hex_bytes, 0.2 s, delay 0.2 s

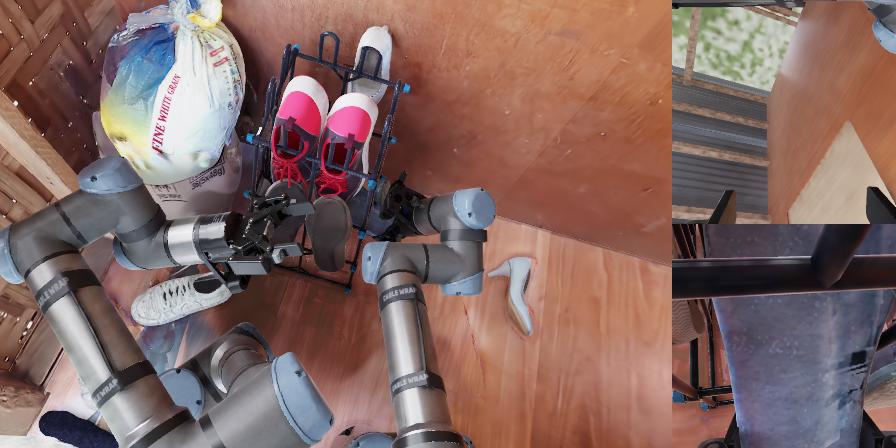R 214 981 448, -37 89 27, 36 -13 92, 71. L 26 616 273, 91 -42 -2, 18 36 92, 87. Camera 1227, 10 91 41, 99 -11 0

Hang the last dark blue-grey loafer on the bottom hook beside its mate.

7997E78637D18E282AA8C800800800800800800002
